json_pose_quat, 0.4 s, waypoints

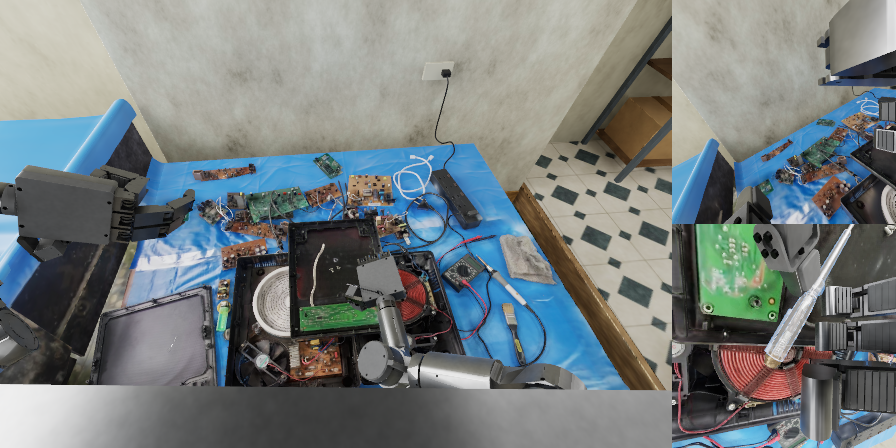R 462 -93 99, 8 -8 -99, -93 36 -10, 10, tips -60 -80 124, -61 -97 122, -34 -106 113, -6 -90 64. L 444 380 479, 82 32 -48, 33 -94 -7, 128, tips -62 48 147, -94 191 126, -73 218 120, -11 105 32. Base. Camera 59 0 891, 62 1 -78, 1 -100 -1
{"right": {"position": [0.462, -0.093, 0.099], "rotation": [0.009, -0.563, 0.824, -0.054], "gripper": 0.010, "thumb": [-0.060, -0.080, 0.124], "index": [-0.061, -0.097, 0.122], "middle": [-0.034, -0.106, 0.113], "ring": [-0.006, -0.090, 0.064]}, "left": {"position": [0.444, 0.380, 0.479], "rotation": [0.117, -0.850, -0.126, -0.497], "gripper": 0.128, "thumb": [-0.062, 0.048, 0.147], "index": [-0.094, 0.191, 0.126], "middle": [-0.073, 0.218, 0.120], "ring": [-0.011, 0.105, 0.032]}, "base": [0.000, 0.000, 0.000]}

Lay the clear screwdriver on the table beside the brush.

{"right": {"position": [0.464, -0.098, 0.116], "rotation": [0.005, -0.561, 0.825, -0.060], "gripper": 0.009, "index": [-0.061, -0.097, 0.121], "middle": [-0.034, -0.105, 0.112]}, "left": {"position": [0.445, 0.380, 0.478], "rotation": [0.117, -0.851, -0.126, -0.497], "gripper": 0.127, "thumb": [-0.062, 0.048, 0.146], "index": [-0.095, 0.192, 0.126], "middle": [-0.074, 0.219, 0.119]}, "base": [0.000, 0.000, 0.001]}
